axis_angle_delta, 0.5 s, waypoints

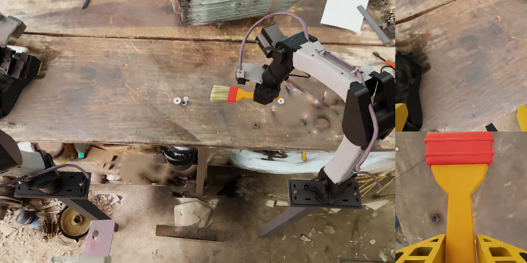R 272 -199 103, -2 23 -97, 98 -20 -7, 24. L 269 449 252, 48 -25 -84, -42 -91 4, 93. Camera -253 -15 1011, 40 0 -92, 3 -100 2

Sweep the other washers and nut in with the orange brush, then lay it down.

right position: -3.8 -6.9 2.3; rotation: -0.87 -0.44 -0.23 5.1; gripper: 0.0
left position: 0.0 0.0 0.0; rotation: 0.05 0.05 -1.00 0.7; gripper: 9.4
